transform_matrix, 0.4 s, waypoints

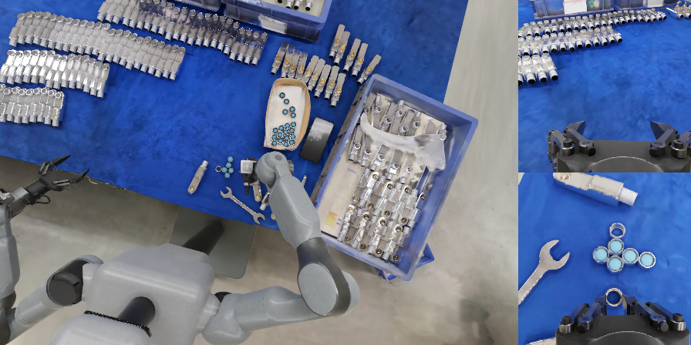R 423 -135 17, -10 34 -94, 97 24 -2, 23. L 292 450 120, 75 -32 -58, -37 -93 3, 89. Camera 398 -209 1053, 4 1 -100, 26 -97 0
right matrix: -0.217 0.971 -0.097 0.423 0.911 0.237 0.337 -0.135 0.351 -0.016 -0.936 0.017; gripper: 0.023
left matrix: 0.549 -0.375 0.747 0.292 -0.193 -0.927 -0.323 0.450 0.813 0.033 -0.581 0.120; gripper: 0.089

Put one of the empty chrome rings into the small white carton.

right matrix: -0.060 0.998 -0.032 0.462 0.933 0.068 0.353 -0.151 0.354 -0.009 -0.935 0.096; gripper: 0.000
